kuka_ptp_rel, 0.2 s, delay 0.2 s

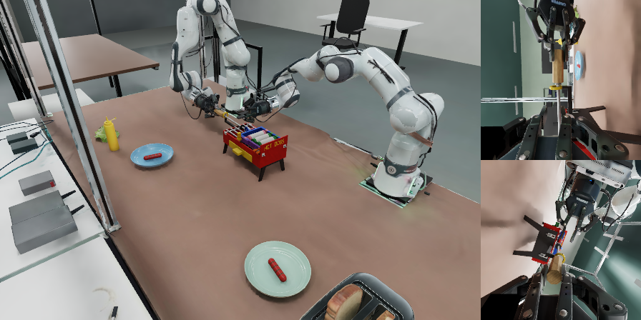R joints -15 19 5 -158 83 92 72, 299 -299 152, 7 100 0, -34 3 94, 25. L joints -88 58 -6 -78 93 88 -46, 244 -185 158, 100 -6 0, 0 0 -100, 24. Camera 1126 908 806, -53 -65 -55, -78 63 0

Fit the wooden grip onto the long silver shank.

R: PTP_REL {A1 0.26, A2 0.29, A3 -0.22, A4 0.38, A5 -0.41, A6 -0.23, A7 8.32}
R: GRIP(0.1)
L: GRIP(23.8)
